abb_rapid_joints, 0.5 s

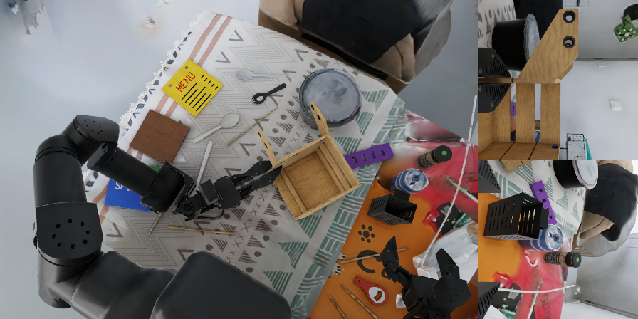R joints 28 -11 -36 -155 -6 68 44, 370 -345 134, 77 22 -60, 27 -96 -1, 108. L joints -51 48 -119 -105 29 -41 58, 373 26 94, 85 -53 0, -53 -85 0, 7. Camera 164 18 1035, 19 11 -98, 49 -87 0
T_ROB_R: MoveAbsJ [28.3,-10.9,-35.5,-154.8,-6.2,68.5,43.6], vmax, fine, tool0;
T_ROB_R: g_MoveTo 107.8;
T_ROB_L: MoveAbsJ [-51.3,48.4,-119.3,-104.9,29.1,-40.8,58.2], vmax, fine, tool0;
T_ROB_L: g_MoveTo 7.2;

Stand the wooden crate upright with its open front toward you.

T_ROB_L: MoveAbsJ [-50.3,47.7,-119.3,-102.7,28.8,-42.2,58.2], vmax, fine, tool0;
T_ROB_L: g_MoveTo 0.0;
